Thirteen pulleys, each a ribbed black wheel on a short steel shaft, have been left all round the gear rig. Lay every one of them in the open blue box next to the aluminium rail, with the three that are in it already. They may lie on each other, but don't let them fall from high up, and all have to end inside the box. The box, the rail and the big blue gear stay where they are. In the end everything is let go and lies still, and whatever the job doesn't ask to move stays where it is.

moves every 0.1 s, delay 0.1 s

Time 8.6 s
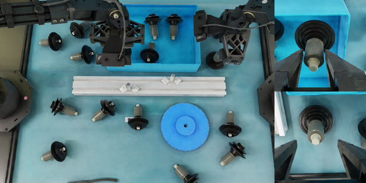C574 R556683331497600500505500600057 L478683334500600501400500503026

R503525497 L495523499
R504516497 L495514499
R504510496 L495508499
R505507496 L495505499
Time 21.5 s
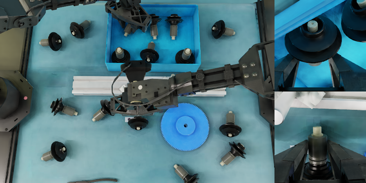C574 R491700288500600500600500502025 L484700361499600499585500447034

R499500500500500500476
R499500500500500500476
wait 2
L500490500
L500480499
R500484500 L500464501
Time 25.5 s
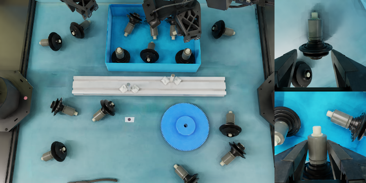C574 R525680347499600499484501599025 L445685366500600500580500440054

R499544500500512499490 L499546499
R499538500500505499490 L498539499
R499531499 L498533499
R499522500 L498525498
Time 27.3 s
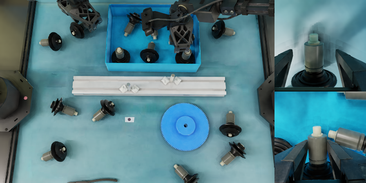C574 R524697347499600499494501600025 L444701365500600499581500441056

R500500500500501500510 L501500500500500500460
R500500500500500500507 L500500500500500500460
L500500501500500500476
L500500500500500500477
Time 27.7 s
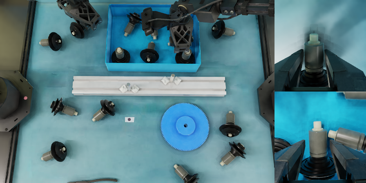C574 R524697347499600499495501600034 L444702365500600499581500442024

L501500500500500500477
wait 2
R500485500
R500471500
R505452502500501501500 L502487500
R510439505501502502500 L502476499
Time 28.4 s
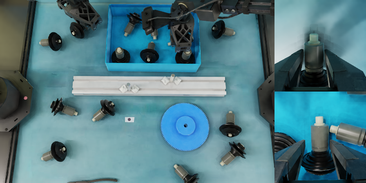C574 R526691346501600498495502600034 L444701365499600498581500442024

R526444510501503502500 L514456497500505500490
R540454514501505502500 L526439496502508498490
R554472516501506502500 L543439489503522497490
R560486515500505501500 L553447484503535496490
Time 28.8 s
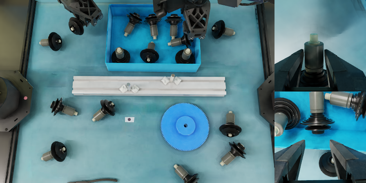C574 R537675350500600499498501600034 L449688363497600496576500435024

R562494514500505501500 L559458480502542497490
R562498514500505501500 L561467479502542497490
R559503513501505501500 L561479478501541498490
R557508511500505500500 L561485478501541498490
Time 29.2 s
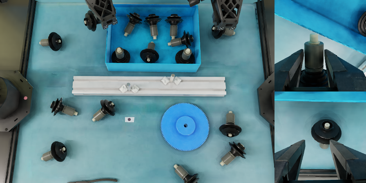C574 R555674354499600499502501600034 L466679356498600498540499408024

R541515508500504500500 L549496483501534498490
R528521505500503500500 L537504487501528498490
R514516502 L522503494501516498490
R507508501 L511497500501507498490
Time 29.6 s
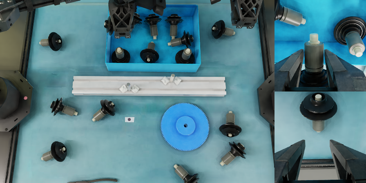C574 R569679357499600500506500600034 L481681349496600498499498400024

R504504500 L507492502502502497490
R504503500 L506492501502502497490
R504503499 L505491501502502498490
R503503500 L504491501501502498490
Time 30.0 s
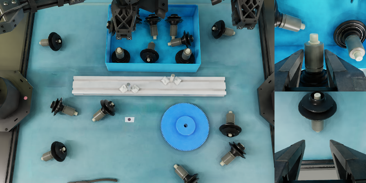C574 R569680357499600500506500600034 L482681350497600498498498400024

R503502500 L504492501
R502502500 L502494501
R501502499 L502495500
R500501499 L501496500
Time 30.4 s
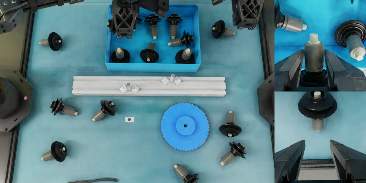C574 R570680357499600500506501600034 L483680350498600499497498400024

L501496500
L501496500
L500498500
R501521500500500500522 L500520500
R502543500500499500522 L500542500
R503548500500499500513 L498552498
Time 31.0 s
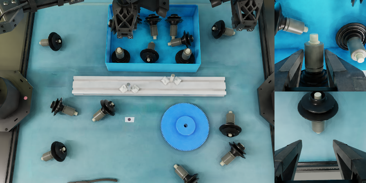C574 R570687357499600499506501600054 L484682351501600500497500400024

R503543500 L496554497
R503531500 L495543496499500503490
R502522500 L494535496499500503490
R501512500 L494525496499500503490
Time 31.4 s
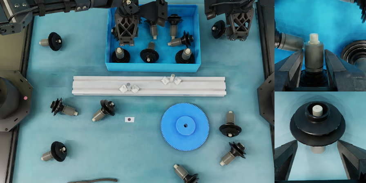C574 R570699358499600499505501600056 L485694351502600501497501400024

R501505500 L494519496498500503490
L493516496498500504490
L493515496498500504490
L493515496498500504490
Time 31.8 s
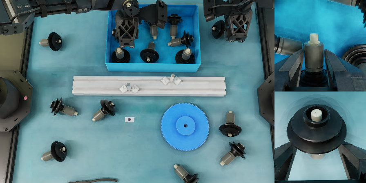C574 R570700358499600499505501600056 L485695351502600501497501400024

L493515496498500504490
L495511497499500503490
L497506498
L499503498
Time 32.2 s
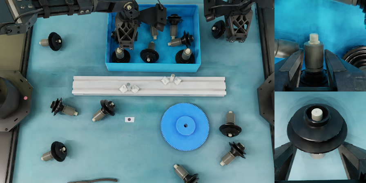C574 R571701358499600499505501600056 L483698350499600499497499400024

L499502499
hold
hold
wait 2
R499499500500500500460 L501499500500499499514
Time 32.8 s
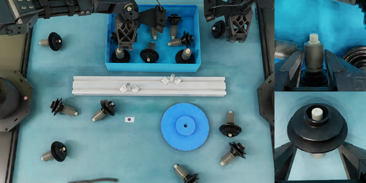C574 R571701358499600499505501600056 L483699350499600499496499400024

R499499500500500500460 L501499500500499500511
R500500500500500500460 L500500500500500500509
R500500500500500500476 L500499500
R499499500500500500476
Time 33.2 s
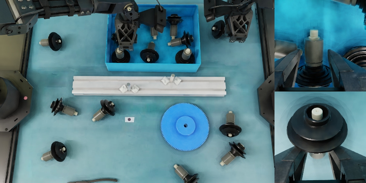C574 R571701358499600499505501600025 L483699350499600499497499400034

R500500500500500500476
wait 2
L500484500
L500469500
R498486499 L501448497501495499500
R497472499 L503432494502491497500
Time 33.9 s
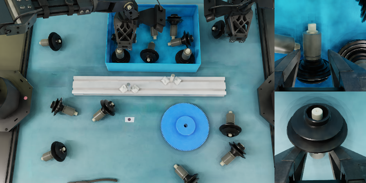C574 R571701357499600499505501600025 L481695349495600498498498400034

R484453498501492501490 L499431481502488496500
R471439497502485502490 L494437470502487497500
R458445492502471502490 L488455456501487497500
R452455489501461502490 L483473446500487499500
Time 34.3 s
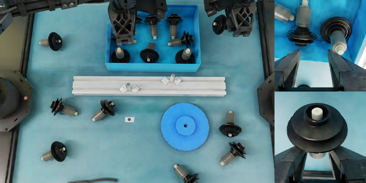C574 R567687355500600498493502600025 L480675341498600499513499401034

R447468487501456502490 L480491442500487499500
R445475486501456502490 L480502440500487499500
R443484485501456501490 L480509441501487499500
R442489484500456501490 L480512442501487499500
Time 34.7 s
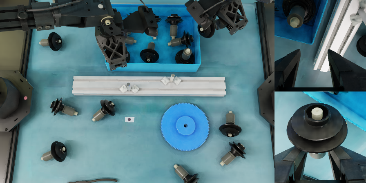C574 R550676350500600498443501582025 L474672321498600499531500405034

R441493484500456501490 L480513442501487499500
R441495484500456501490 L480513442500487499500
R441498484501456502490 L481514444500487499500
R443502483501457502490 L481514447500488499500
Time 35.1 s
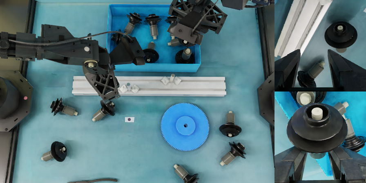C574 R530675344501600498405502532025 L466678297498600499549500413034

R455509487500464501490 L484512456500490499500
R467514491500470501490 L487510464500492500500
R482508496500484501490 L493506481500496500500
R489501498501494502490 L496503493
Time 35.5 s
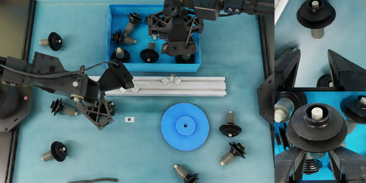C574 R519680341502600498400502496025 L462681284499600499557500418034

R493496499
R494495499
R494495499 L500501502
R495495499 L499501502
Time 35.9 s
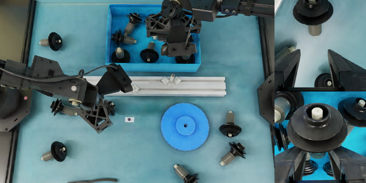C574 R518680341502600499400501494025 L461682283499600499557500418034

R495496499 L500500502
R497498499
R499498500
hold
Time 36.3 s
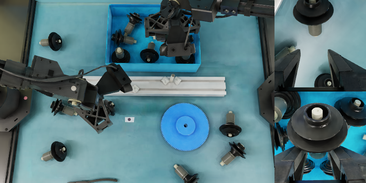C574 R517680340501600499400501493025 L461682283499600499557500418034

hold
R500518500500502500490 L500521502500498500523
R500536499500505500490 L501542501500496500523
R502543498499504499490 L500550501501497501513
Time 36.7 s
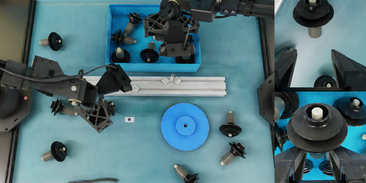C574 R516684341499600500400499495025 L462687283500600499559499420055

R504540496 L500548501
R504530496 L499536500
R504523496 L498527500
R504515496 L498516499
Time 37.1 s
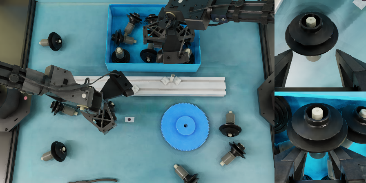C574 R516693341499600500400499496025 L462699284501600500560499420056

R504509497 L497510499
R504506496 L497506499
R505506497 L497506499
R505506497 L497505499
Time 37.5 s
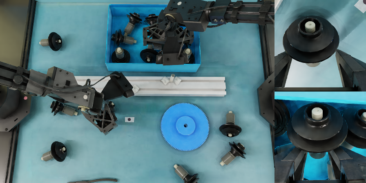C574 R516694341499600500400499496025 L462700284501600500560499420056

R505505497 L497505499
R504504498 L498504500
R502502499 L499502499
hold
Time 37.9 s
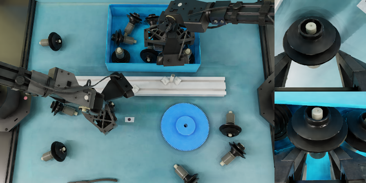C574 R517696340501600499400501497025 L462701284499600500561500420056

hold
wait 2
R500500500500501500514 L499500500500500500460
R500500500500501500510 L499500500499500500460
R500500500500500500508 L499500500499500500460
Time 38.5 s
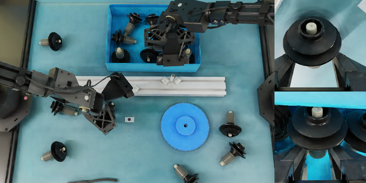C574 R517696340501600499400501498034 L461702284499600500561501420024

L501500499500500500476
L501500500500500500477
L500500500500500500477
hold
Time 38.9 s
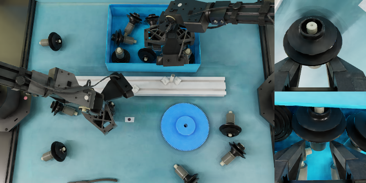C574 R517696340501600499400501498034 L461702284499600500561501421024

hold
R500483499
R501466499
R503445495501503502500 L500487501
R505431491502505503500 L500474500
R515436478501505503500 L506450505500496498490
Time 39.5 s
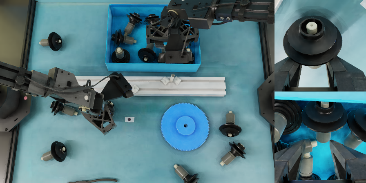C574 R519686338503600498400503499034 L460701284497600500561502421024

R524445468501505502500 L512432509500492497490
R534466458501506501500 L520430525500481496490
R540483452501506501500 L527435540500473496490
R542499450500505500500 L533456557500469497490
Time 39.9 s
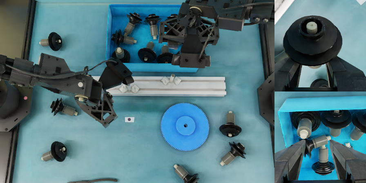C574 R528670326501600499400501507034 L463682288496600500571502429024

R542508450500505500500 L537471564500468497490
R542513450500506500500 L538491568501468498490
R542514450500506501500 L538502569501468498490
R542515450500505501500 L538507569501469498490
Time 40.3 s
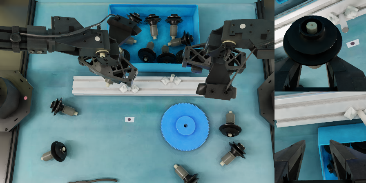C574 R543672308501600499401501515034 L475675309498600499592502462024

R542516451500505500500 L539508570501469498490
R541517452500505500500 L538507569501469498490
R541517453500505499500 L537506568501469498490
R534514461500504499500 L532503558501474498490
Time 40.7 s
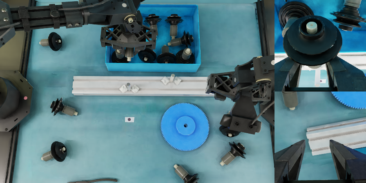C574 R560678289500600499403500523034 L489681335498600498600502504024

R528512469500503499500 L526501548502479498490
R515508483 L517496529502488498490
R506505493 L509493515502495498490
R501503499 L505489507502498497490
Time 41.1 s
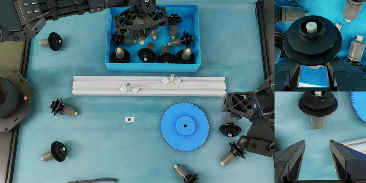C574 R567680281500600498403500525034 L495684346497600498598503522024

R501502501 L503489506502499497490
R501502501 L504489505502499497490
R501502501 L503489505
R501502501 L503489505
L502491504
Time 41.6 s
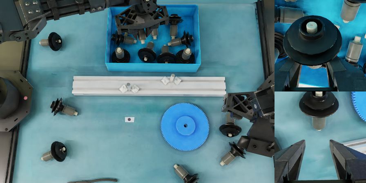C574 R567680281500600498403500525034 L495684346498600498597502522024

L502492503
L501493502
L500494501
L500496501
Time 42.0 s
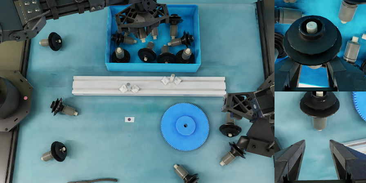C574 R567681281500600499403501525034 L496682347499600499597501523024

L500498501
hold
hold
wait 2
R499515500500500500522 L500508499500511501490
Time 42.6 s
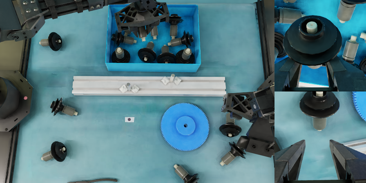C574 R567681281500600499403501525034 L496682347500600500597500523024

R499531500500499500522 L499517499500522501490
R499539501500499500513 L498531499499522501490
R500539501 L496545497499516502490
R500532501 L494547497498508503490
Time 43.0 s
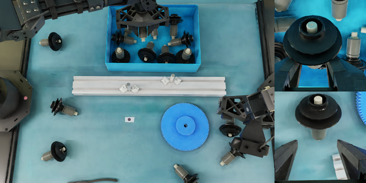C574 R567693281500600499403501526056 L497686348503600501600497500024

R500526501 L494543496498504503490
R501518501 L493535496498502503490
R501514501 L493531496498501504490
R501508500 L494524496498501504490
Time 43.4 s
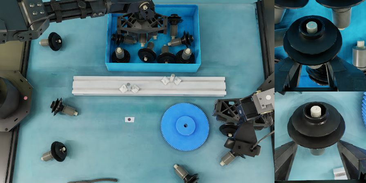C574 R566699281500600499403500526056 L497693348503600501600497497024

R502504500 L494520496498501504490
R502501500 L494517496498501503490
R502501500 L494517496498501504490
L494516496498501504490
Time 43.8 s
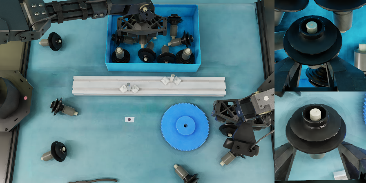C574 R566701281500600499403500526056 L496695348502600501600498497024

L495511496498501503490
L497506497
L499504498
L499502499
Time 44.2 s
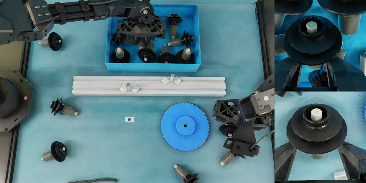C574 R566701281500600499403501525056 L495699347500600500600500496024

hold
hold
hold
R501500500500500500460 L500500500500500500514
R500500501500500500460 L500500500500500500511
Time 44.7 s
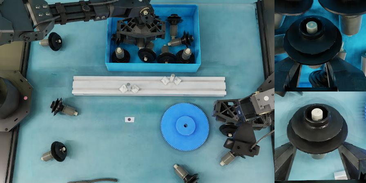C574 R567701281500600499403501525043 L495699347499600499600501496025

R500500501500500500460 L500500500500500500509
R500499500500500500476
R500500500500500500476
R499500500500500500476
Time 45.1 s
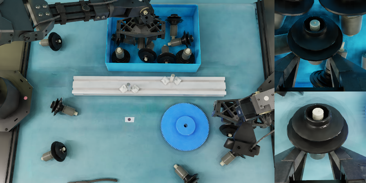C574 R567701281501600499403501525024 L495699347499600499600501496033

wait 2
L499483499
L498466497500502500500
R499485502 L491446490500515499500
R497471505 L488430485501527497500
R486455519500501501490 L476437472501535497500
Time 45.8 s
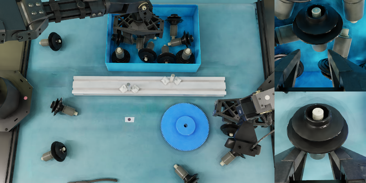C574 R567699282502600499403502525024 L492690345497600498599502485034

R477447533500502502490 L465452460501538498500
R468453550500507502490 L458472453500539499500
R463462559500509502490 L455485450500539499500
R461474566500511502490 L453497450500539499500
